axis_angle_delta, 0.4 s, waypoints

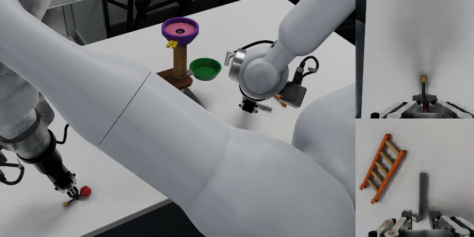R 519 -197 17, 53 -39 -76, -40 67 -62, 21. L 463 278 12, 4 -29 -96, 99 12 1, 3. Camera -211 454 807, 64 -39 -66, -52 -85 0

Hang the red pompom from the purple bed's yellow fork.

right position: 0.0 0.0 0.0; rotation: -0.85 0.00 0.53 0.1; gripper: 2.2
left position: 0.0 0.0 2.5; rotation: 0.02 0.71 0.71 0.2; gripper: 0.0
